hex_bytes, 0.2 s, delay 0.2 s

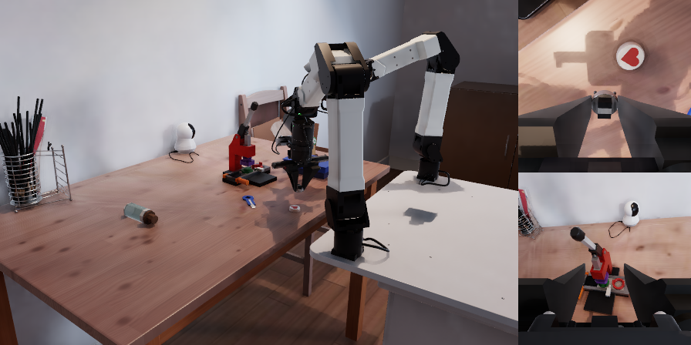R 91 253 1369, -84 40 37, 46 17 87, 47. L 116 447 1162, -2 100 8, -92 1 -39, 24. Camera 502, 0 33 94, 100 -1 0

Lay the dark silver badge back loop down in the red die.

6C180F7F297A7DD72974F7418226F999D8477EAFFF
